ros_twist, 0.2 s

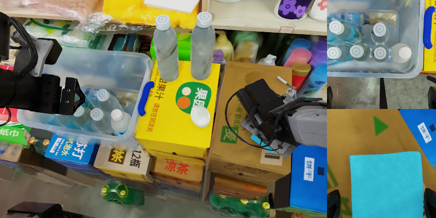R 333 -150 -20, 36 -22 -91, -54 -84 -1, 86. L 254 331 196, 43 0 -90, 1 -100 1, 97. Camera 63 30 590, 43 17 -89, 19 -98 -10

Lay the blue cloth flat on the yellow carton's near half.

right_twist: {linear: {x: -0.002, y: -0.003, z: -0.001}, angular: {x: -0.02, y: -0.01, z: -0.03}}
right_gripper: {position: 0.076}
left_twist: {linear: {x: -0.002, y: -0.002, z: -0.007}, angular: {x: 0.01, y: -0.01, z: -0.02}}
left_gripper: {position: 0.098}
